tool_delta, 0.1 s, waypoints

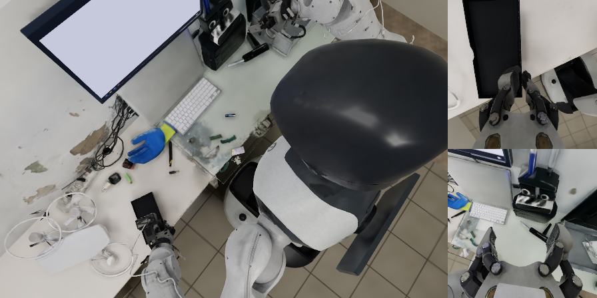R 109 639 609, -74 59 33, 41 1 91, 109. L -244 931 -108, -23 83 50, 91 0 41, 2. Camera 983, 0 98 22, 100 0 0

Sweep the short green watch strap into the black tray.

R480463507508494491458 L485532491489499515498
